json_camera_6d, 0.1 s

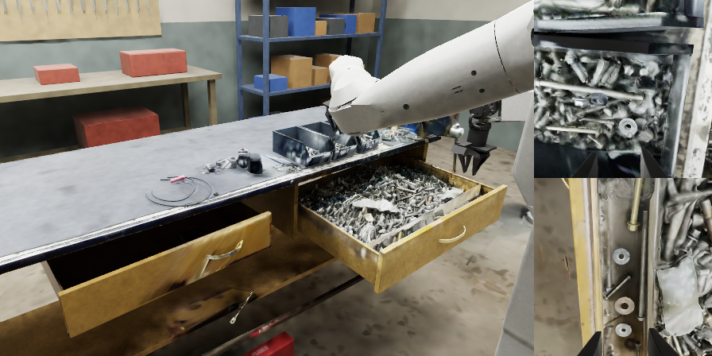R 662 -24 1294, -1 92 39, -58 -32 75, 27. L 242 -165 1343, 2 76 65, 61 50 -61, 25. Camera 479, 0 -92 -40
{"right": {"position": [0.662, -0.024, 1.294], "rotation": [-0.817, 0.223, -0.532, -0.577, -0.324, 0.750], "gripper": 0.027}, "left": {"position": [0.242, -0.165, 1.343], "rotation": [0.791, -0.410, 0.454, 0.611, 0.500, -0.613], "gripper": 0.025}}

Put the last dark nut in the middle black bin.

{"right": {"position": [0.662, -0.024, 1.294], "rotation": [-0.817, 0.222, -0.532, -0.577, -0.323, 0.750], "gripper": 0.027}, "left": {"position": [0.214, -0.172, 1.314], "rotation": [0.803, -0.384, 0.456, 0.595, 0.496, -0.632], "gripper": 0.026}}
